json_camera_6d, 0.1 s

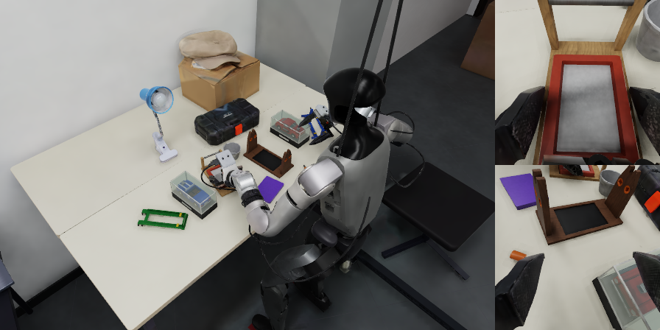R 213 -112 1340, -82 54 17, -40 -76 51, 82. L -94 31 1304, -43 -12 89, 85 -37 37, 78. Camera 961, 0 -71 -71
{"right": {"position": [0.213, -0.112, 1.340], "rotation": [-0.406, -0.353, -0.843, -0.396, -0.763, 0.510], "gripper": 0.082}, "left": {"position": [-0.094, 0.031, 1.304], "rotation": [-0.285, -0.922, -0.264, 0.855, -0.368, 0.366], "gripper": 0.078}}

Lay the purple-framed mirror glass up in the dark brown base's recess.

{"right": {"position": [0.213, -0.112, 1.340], "rotation": [-0.406, -0.353, -0.843, -0.396, -0.764, 0.510], "gripper": 0.082}, "left": {"position": [-0.079, 0.036, 1.275], "rotation": [-0.281, -0.923, -0.262, 0.858, -0.364, 0.362], "gripper": 0.078}}
